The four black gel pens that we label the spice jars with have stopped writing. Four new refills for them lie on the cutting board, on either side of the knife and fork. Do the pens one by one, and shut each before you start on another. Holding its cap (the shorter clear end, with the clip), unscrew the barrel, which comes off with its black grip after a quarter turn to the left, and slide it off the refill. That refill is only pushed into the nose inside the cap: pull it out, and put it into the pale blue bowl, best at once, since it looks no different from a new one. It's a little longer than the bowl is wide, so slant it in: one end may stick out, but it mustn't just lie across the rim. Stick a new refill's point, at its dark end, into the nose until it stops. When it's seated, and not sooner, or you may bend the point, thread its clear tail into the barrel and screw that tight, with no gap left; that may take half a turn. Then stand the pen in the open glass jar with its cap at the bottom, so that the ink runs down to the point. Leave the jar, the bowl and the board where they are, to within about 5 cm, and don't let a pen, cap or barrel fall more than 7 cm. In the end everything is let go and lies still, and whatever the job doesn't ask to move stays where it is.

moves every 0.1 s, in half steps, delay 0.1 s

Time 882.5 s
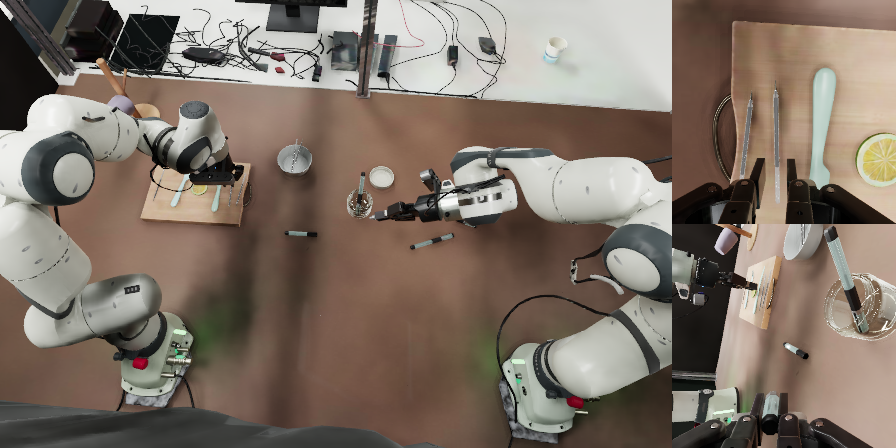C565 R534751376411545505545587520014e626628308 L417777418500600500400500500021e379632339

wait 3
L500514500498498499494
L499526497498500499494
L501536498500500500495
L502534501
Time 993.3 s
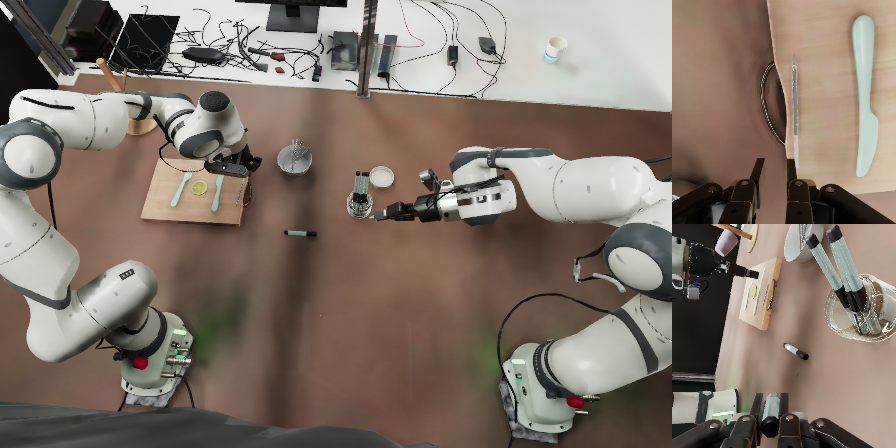C565 R533751376411545506545587520015e626628308 L431772426501600506402500518020e360642349

L489508486496502500500
L493514487
L490516488495502502500
L493516492
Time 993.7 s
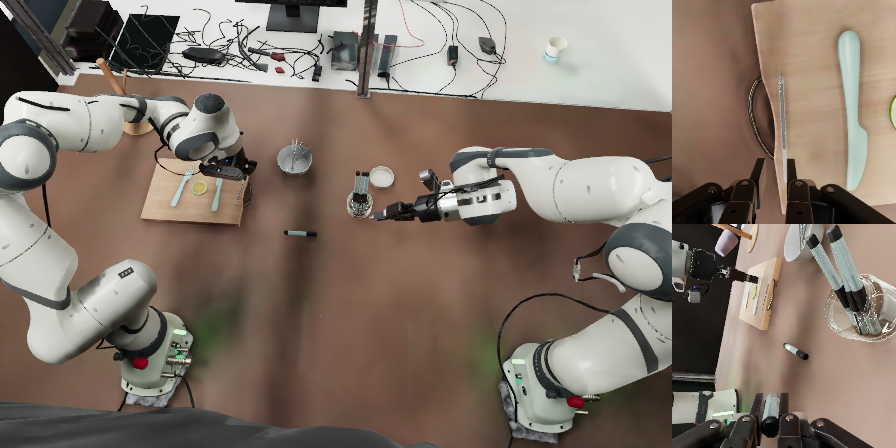C565 R533751376411545506545587520015e626628308 L427774423500600503402500519020e359642348

L495512493496502500500
L495512493
L490512493496502500500
L492510494
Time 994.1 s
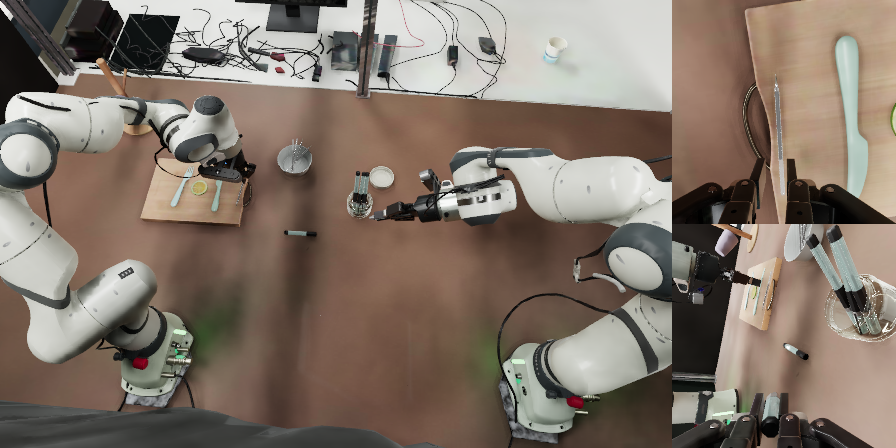C565 R533751376411545506545587520015e626628308 L426776422500600501402500520020e358643349

L497504496
hold
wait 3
L499514493499496502492
L496526489499492502492
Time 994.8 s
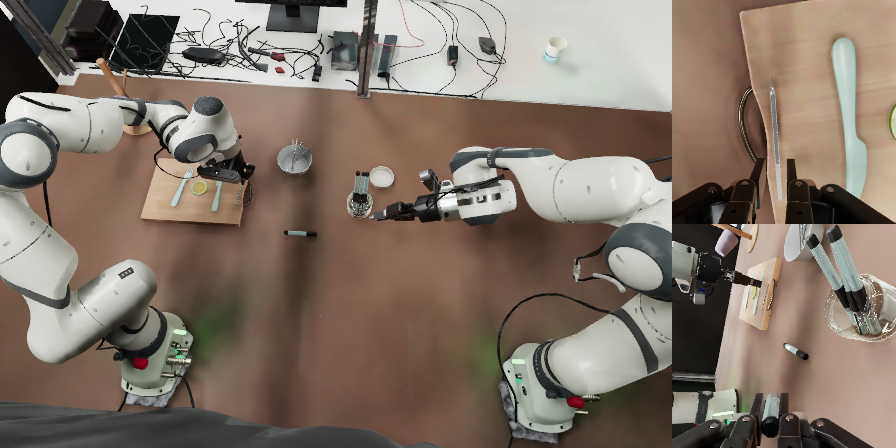C565 R533751376411545506545587520015e626628308 L425777421500600500402500520020e357644350

L498534490500492500494
L500534496
L500522500
L503512499
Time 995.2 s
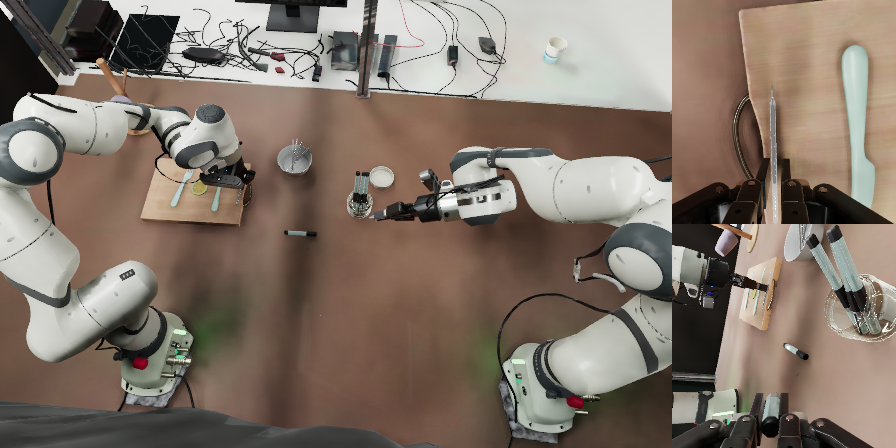C565 R533751376411545506545587520015e626628308 L425783419500600499401500516012e358645352

L501504503
L499504502
L499506502
L499506502
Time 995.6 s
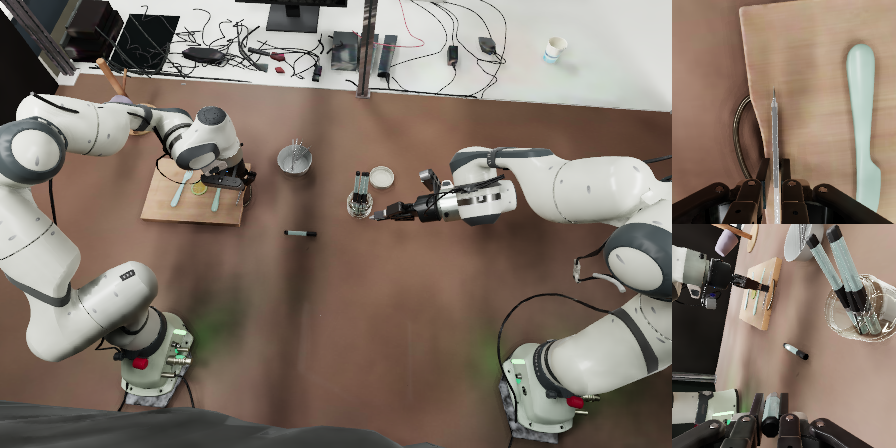C565 R533751376411545506545587520015e626628308 L425784419500600499401500516012e358646353

L497508501500498500488
L498508499500498500488
L498508499500500500490
L496506500
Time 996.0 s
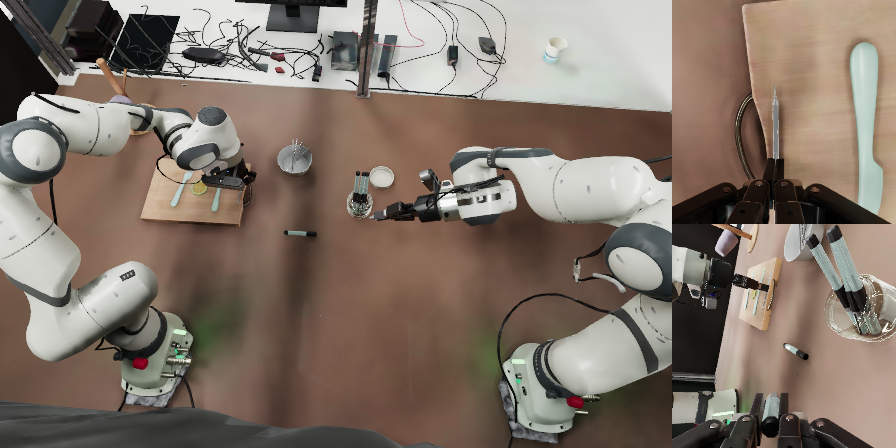C565 R533751376411545506545587520015e626628308 L426784420500600500401500516003e358646353

L496506500
L496506500
L506490492495486502498
L518474487490472502498
L544470475490468502498
L557476470493470501498
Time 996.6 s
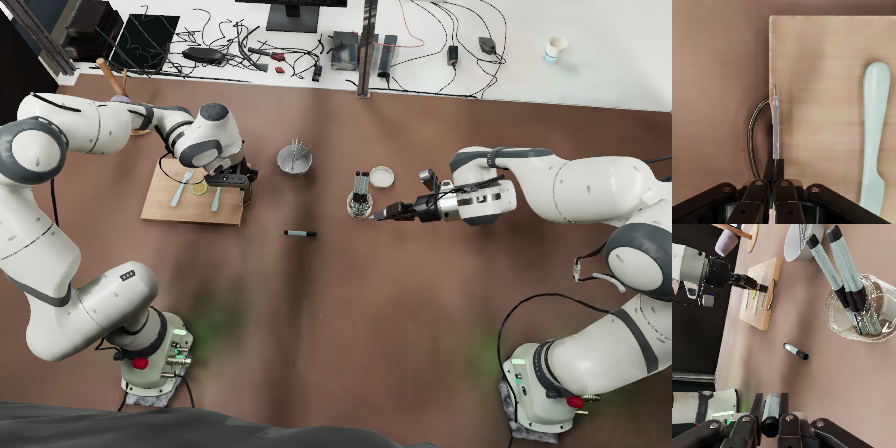C565 R533751376411545506545587520015e626628308 L427783418500600496400501505003e359646353

L564490461491470500498
L560490465489468499498
L557488470489468499498
L561488468492468498498
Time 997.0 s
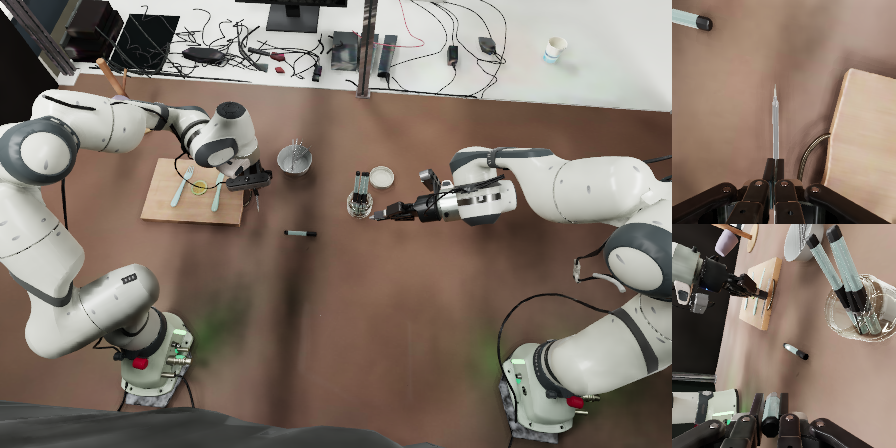C565 R533751376411545506545587520015e626628308 L440779411502600490402500482003e365644353

L562490466492468498498
L562488466491468496498
L561486468491468496498
L561488468491468496498
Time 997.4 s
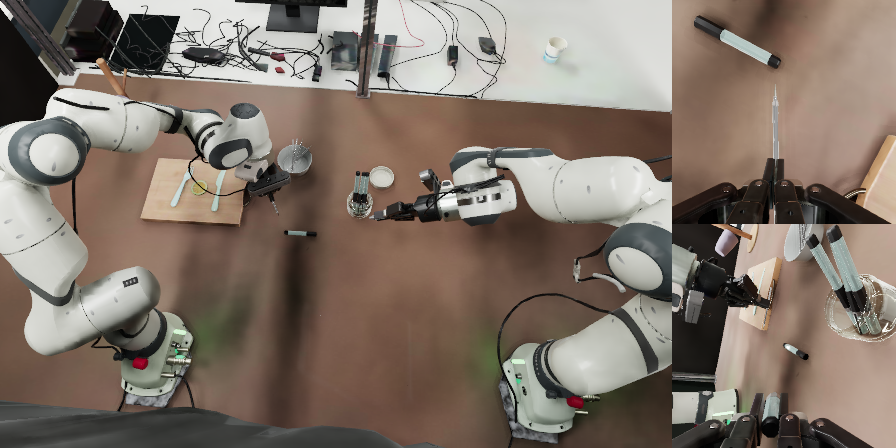C565 R533751376411545506545587520015e626628308 L454776403507599484410500457003e370644355

L562490466494470495498
L563490467494470495498
L559490467492468494498
L559488467492468494498
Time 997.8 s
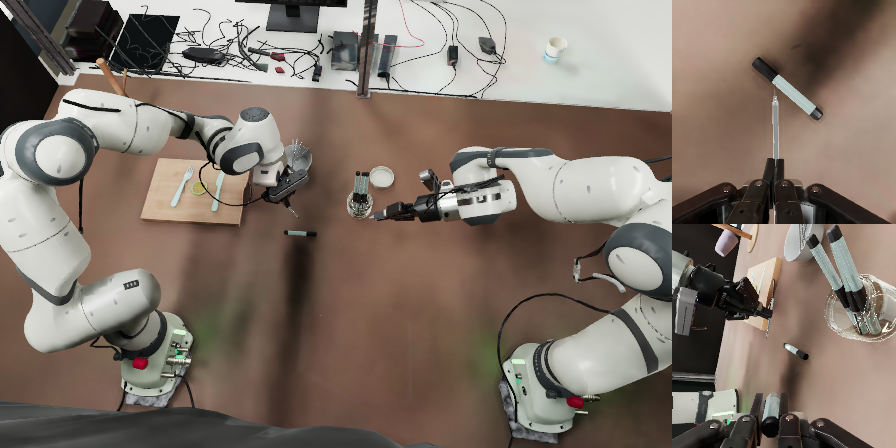C565 R533751376411545506545587520015e626628308 L466774397514597482420500440003e374644355

L561488468495468493498
L562490466495468493498
L560488465495468493498
L559488467495468493498
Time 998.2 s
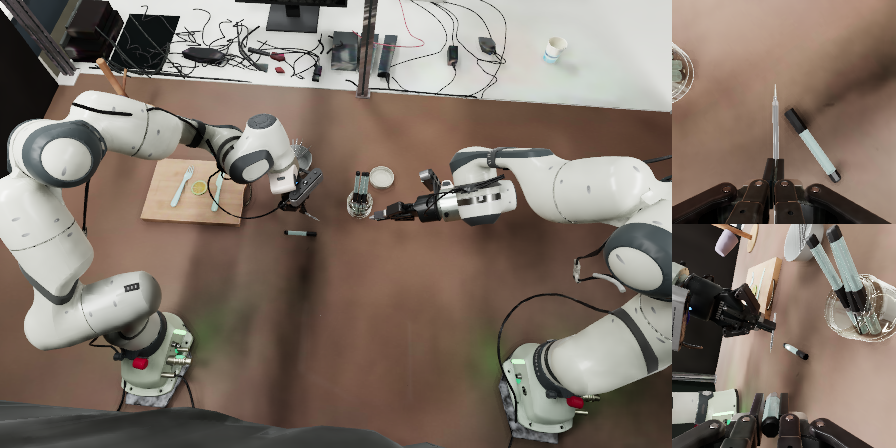C565 R533751376411545506545587520015e626628308 L479772391523596481437500422003e377644355

L559488467496468494498
L561490468497468492498
L560490470497468492498
L555492470497470492498
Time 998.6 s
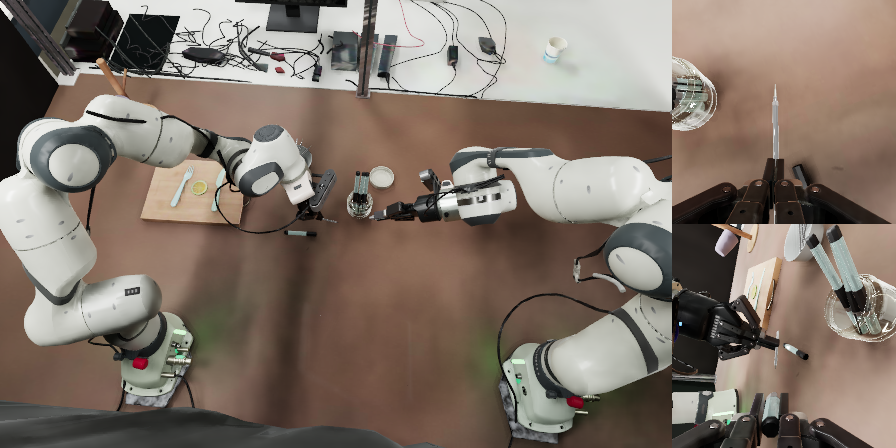C565 R533751376411545506545587520015e626628308 L493770384532593484457499410003e383642353

L531496482500482496498
L529492487502484496498
L528490494499480497498
L533490487500482496498
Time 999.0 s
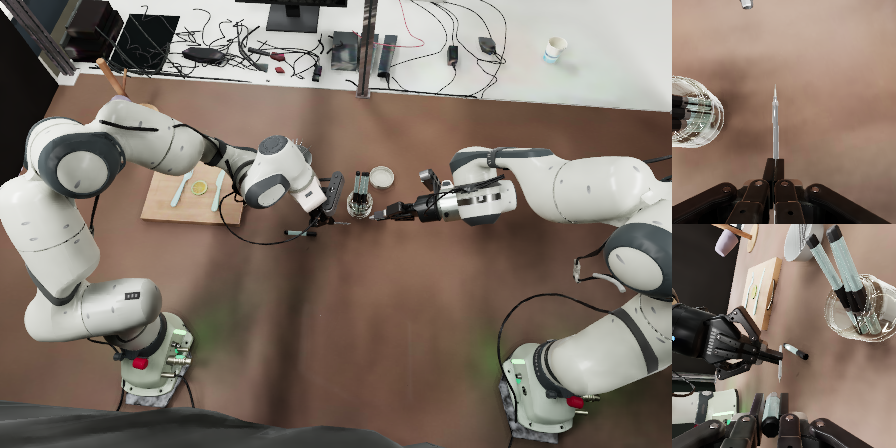C565 R533751376411545506545587520015e626628308 L502768379539591489474500403003e389641351

L524492487499488497498
L526484497500480496498
L538476501499470493498
L529482496501482494498
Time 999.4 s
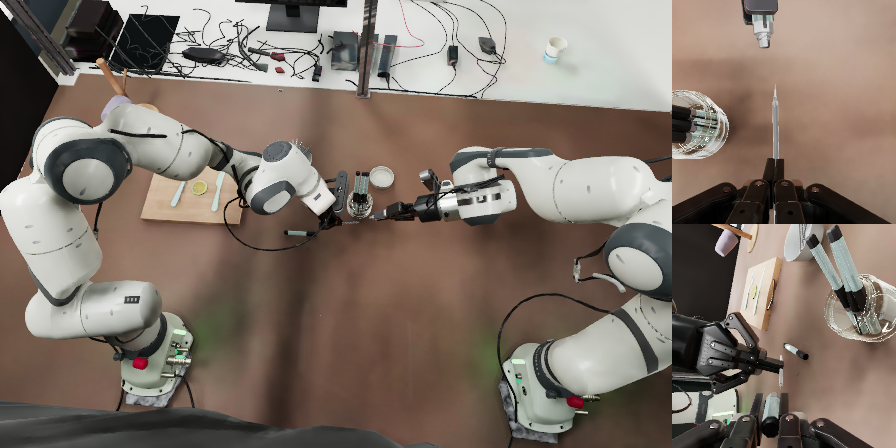C565 R533751376411545506545587520015e626628308 L509765377543590494488499401003e393640348

L507496495
L489504508
L495502506
L504498497
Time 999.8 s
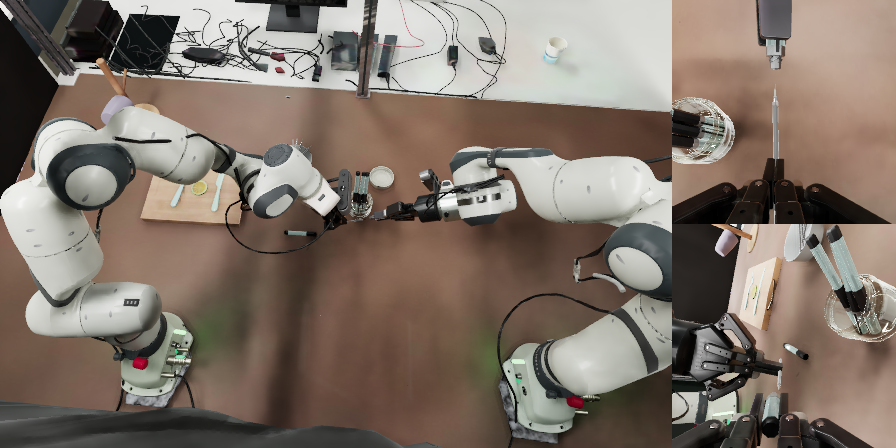C565 R533751376411545506545587520015e626628308 L511763377545589497493500400003e395638346

hold
hold
hold
hold
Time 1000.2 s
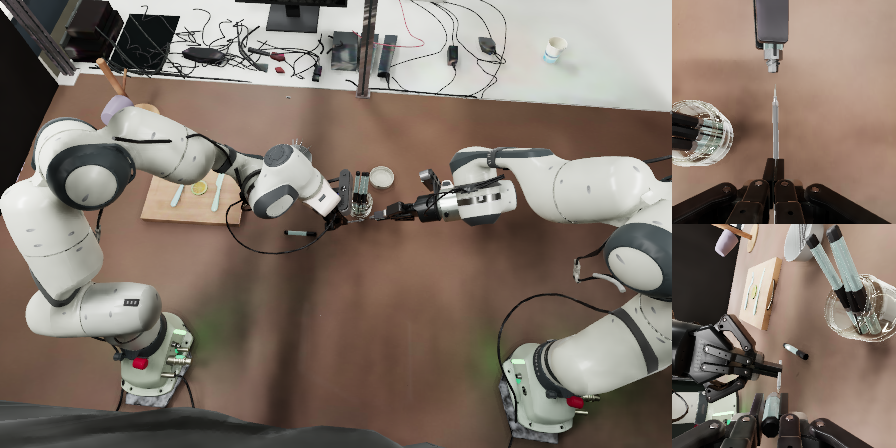C565 R533751376411545506545587520015e626628308 L511763377545589496493500400003e395638346

hold
L500496500
L502492501502498501498
L509490500
L514490498
L516494499
L513494500
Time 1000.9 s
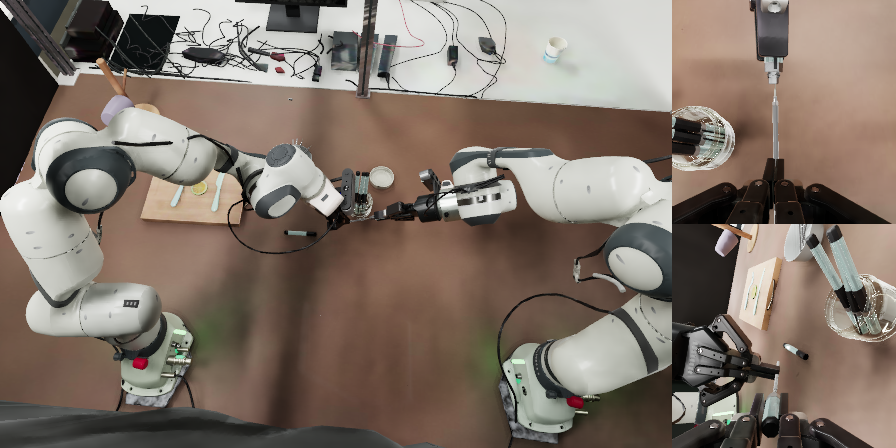C565 R533751376411545506545587520015e626628308 L513761377545589498494501400003e396638345

L518492500
L523490498
L527488500
L526490497
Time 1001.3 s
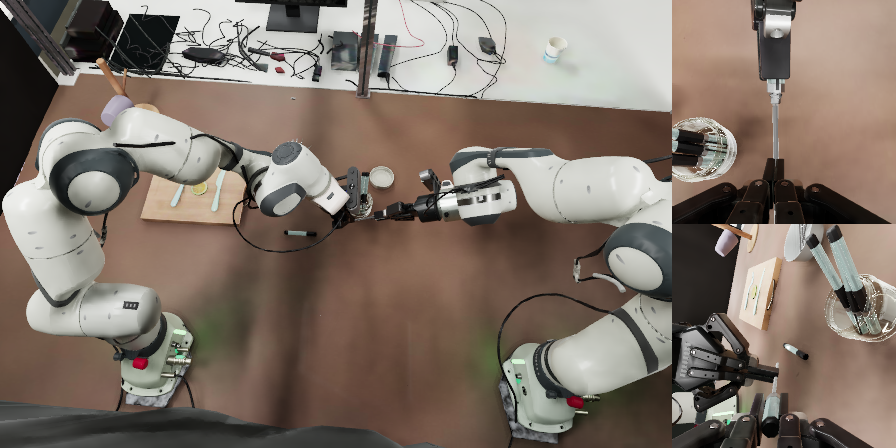C565 R533751376411545506545587520015e626628308 L517759377545589498494501400003e398638344

L516494499
L513496500
L515494501
L519492498
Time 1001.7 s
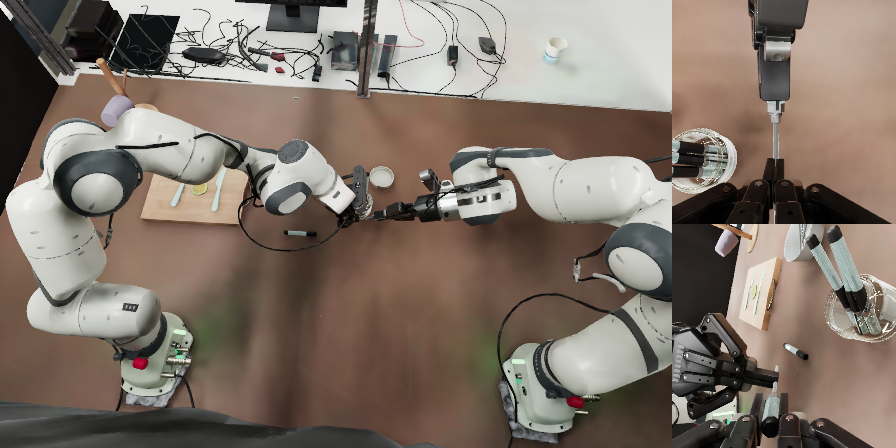C565 R533751377411545506545587520015e626628308 L520758377545589498494501400003e399638344

L512496499
L509498500
L511498501
L514494498
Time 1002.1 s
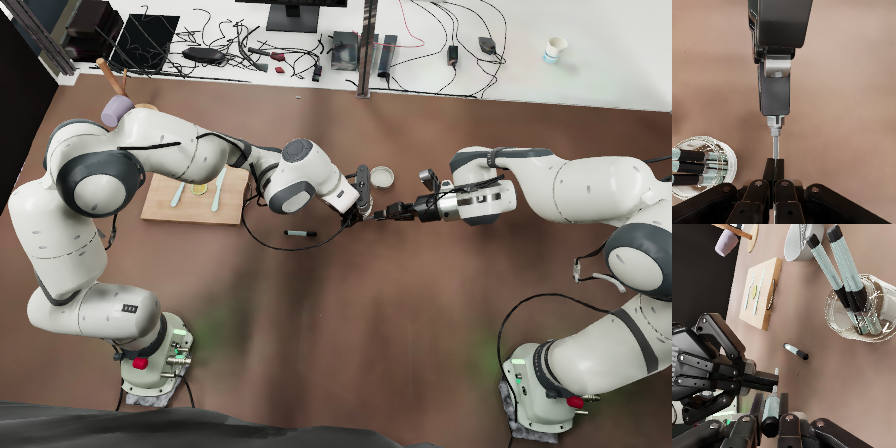C565 R533751376411545506545587520015e626628308 L522756376545589498494500400003e400638344

L513494500
L509496500
L509496500
L509498500
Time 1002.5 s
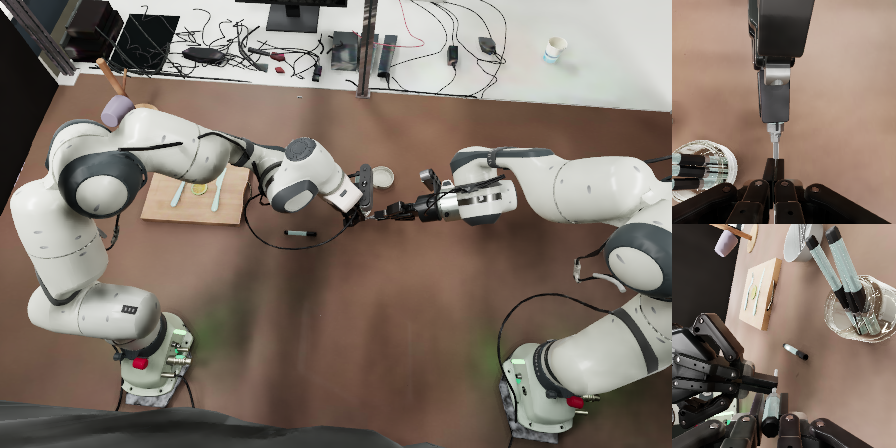C565 R533751377411545506546587520015e626628308 L524756376544590497494500400003e401638344

L509498500
L509498500
L507496499
L507496499
R496500500 L507496499
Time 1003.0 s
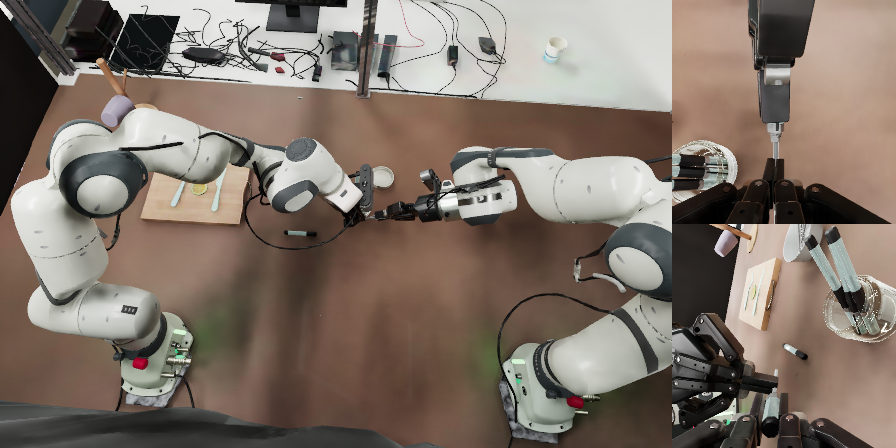C565 R534751377411545506546587520015e626628308 L524756376544590498494500400003e401639344

R496500500 L507496499
R496500500 L507496499
R496500500 L507496499
R496500498 L507496499
R496500498 L507496499
R496500498 L505496498499500497526
R496500500 L504498500499500497526
R496500500 L501498498499500497524
R503502504 L484510501499500502514
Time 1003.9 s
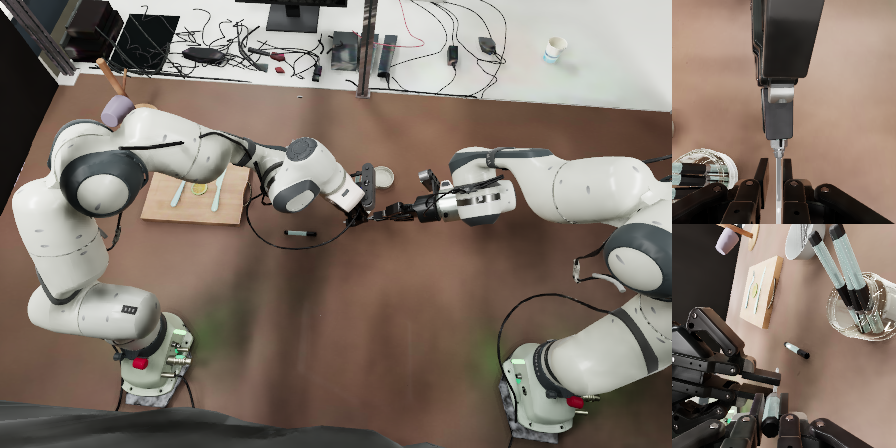C565 R532751376411545506545587520015e626628308 L526755376546589497494500400019e401639344

R505500503 L465518503500500509500
L450526502502500514500
L436532504503500517500
L433532505503500517500
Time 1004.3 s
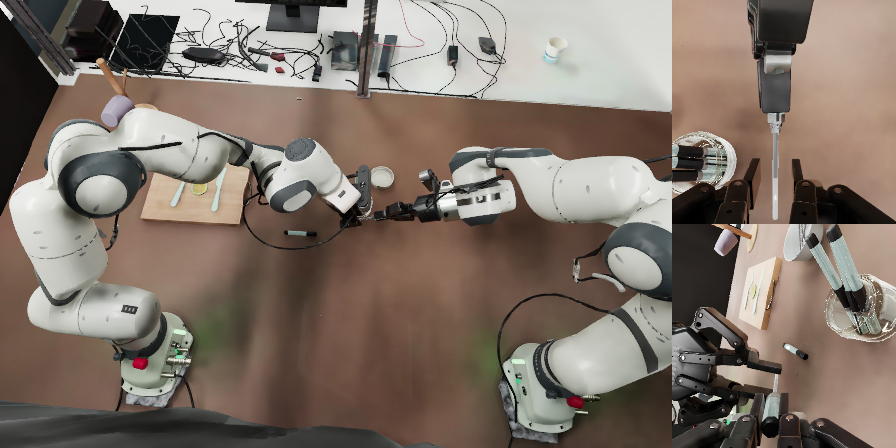C565 R533751377411545506546587520015e626629308 L520758377541591498494500400029e401638343

L431534504500500518500
L431532508501500516500
L432532506501500516500
L429534503501500516500
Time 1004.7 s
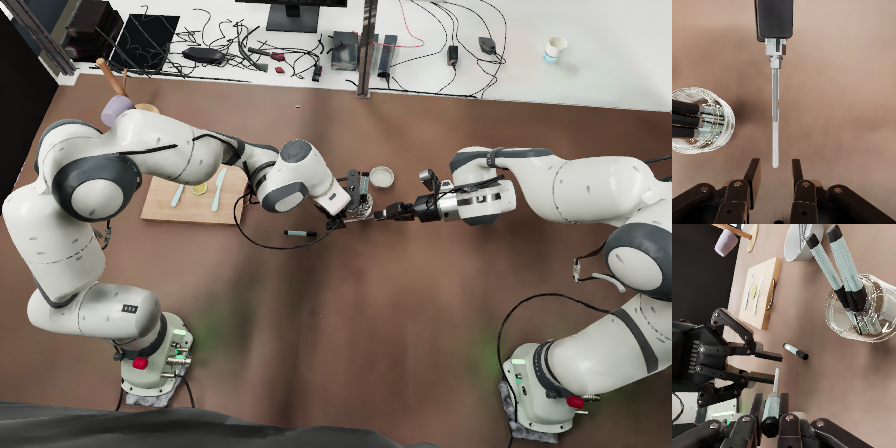C565 R533751376411545506546587520015e626628308 L509764377531595498494500400029e399636341

L431532504503500517500
L430530505503500517500
L430530505501500516500
L430530505501500516500
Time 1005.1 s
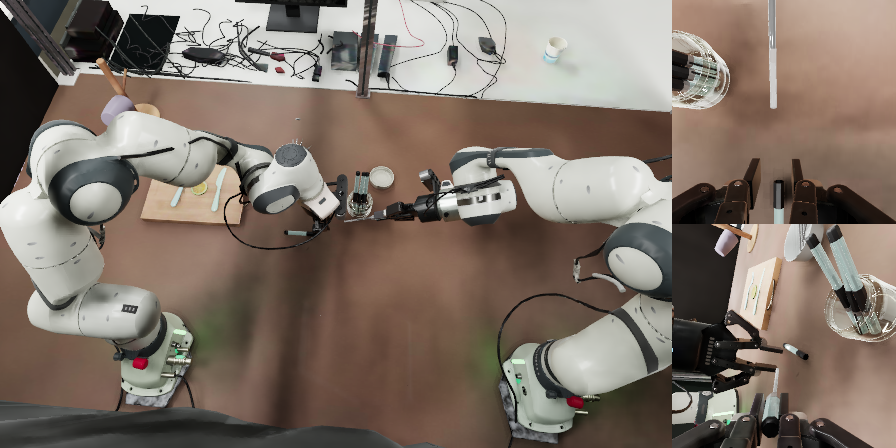C565 R533751376411545506545587520015e626628308 L497770378521598499494500400029e399635339

L430532505501500516500
L431530504501500516500
L457518501501500512500
L461516503502498510500
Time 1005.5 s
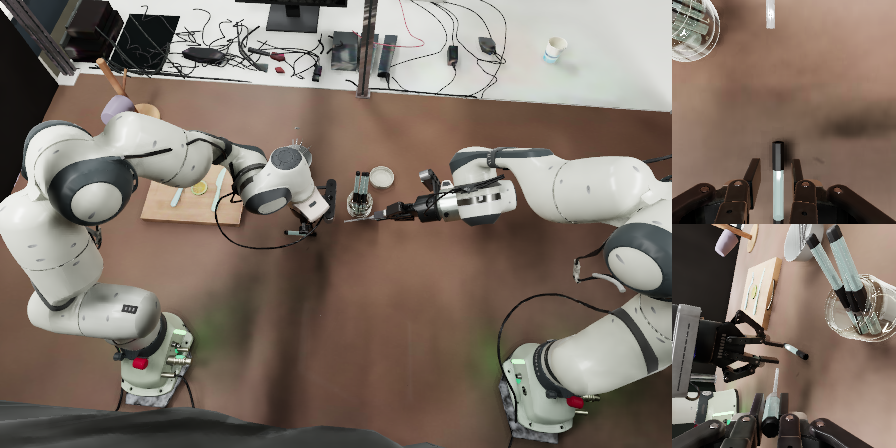C565 R533751376411545506545587520015e626628308 L485775379512599499493500400029e398634339

L457520501501498512500
L450522502501500512500
L467514504501500507500
L478516500501500507500
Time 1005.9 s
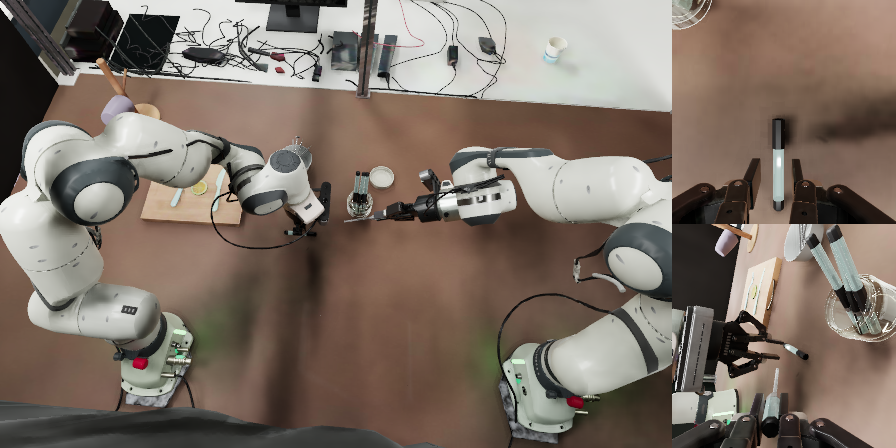C565 R533751376411545506545587520015e626628308 L480778380507600500494500400029e398634339

L480520499501500507500
L482522500499500506500
L483520503
L483516503499500506500
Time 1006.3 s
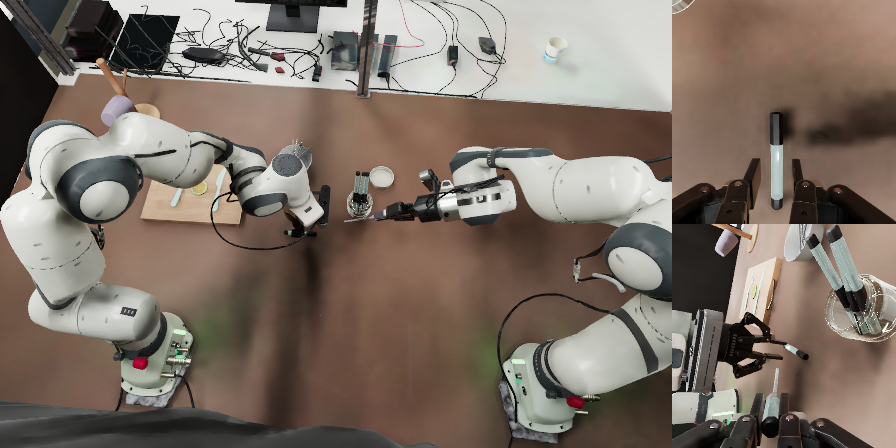C565 R533751376411545506545587520015e626628308 L478781380504600500493500400029e399635340

L482518500501500507500
L485516499501498507500
L486514502
L486508502
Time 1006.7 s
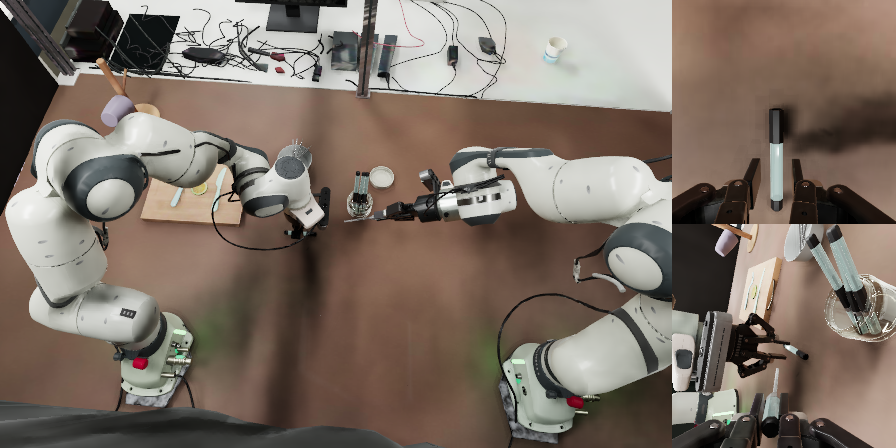C565 R533751376411545506545587520015e626628308 L477784380501600500494501400029e400636341

L488504501
L489502499
L489502499
L488502501
L489502499
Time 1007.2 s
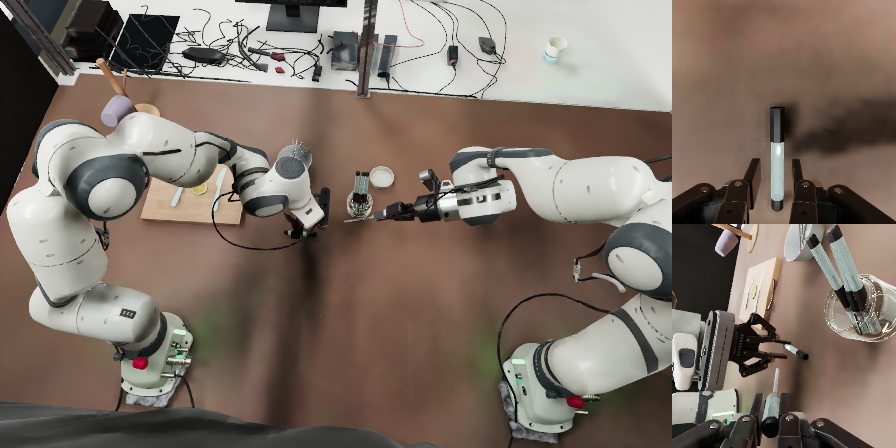C565 R533751376411545506545587520015e626628308 L476784380500600500494500400029e401637342

L494500499
hold
hold
hold
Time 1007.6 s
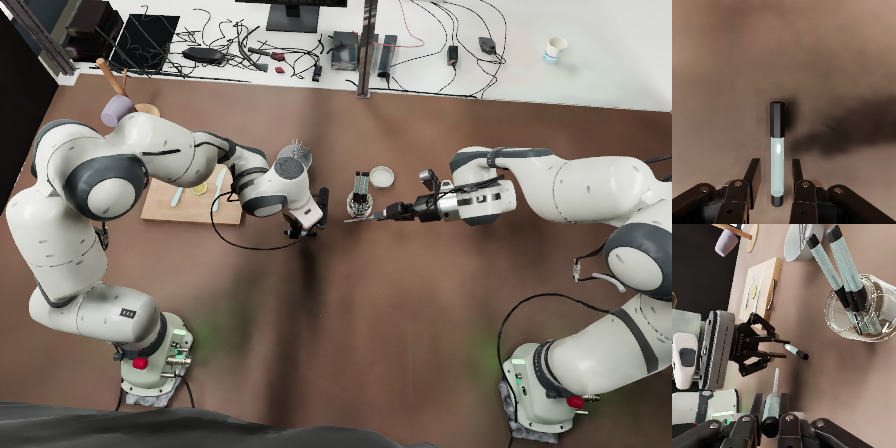C565 R533751376411545506545587520015e626628308 L475784380500600500494500400029e400637341

hold
L498514499
L497528501498502499500
L499536502
L500532504
L502514505502500501471
